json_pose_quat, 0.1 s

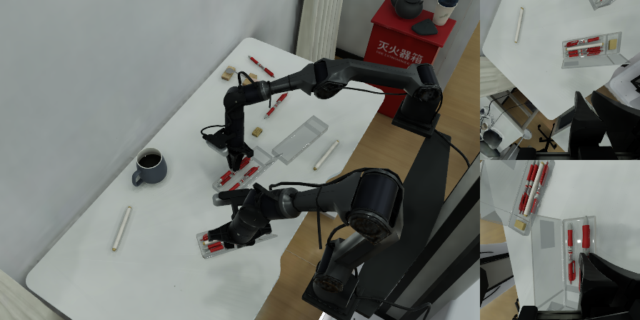R 404 51 53, -21 37 -91, 92 -23 -31, 10. L 234 338 218, 25 3 -97, -70 -68 -21, 23. Camera -26 742 1232, 30 -50 -82, -86 -51 0
{"right": {"position": [0.404, 0.051, 0.053], "rotation": [0.215, -0.783, -0.583, -0.026], "gripper": 0.010}, "left": {"position": [0.234, 0.338, 0.218], "rotation": [0.066, -0.911, 0.392, -0.112], "gripper": 0.023}}

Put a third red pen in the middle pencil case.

{"right": {"position": [0.397, 0.048, 0.042], "rotation": [0.219, -0.777, -0.590, -0.027], "gripper": 0.000}, "left": {"position": [0.234, 0.338, 0.217], "gripper": 0.024}}
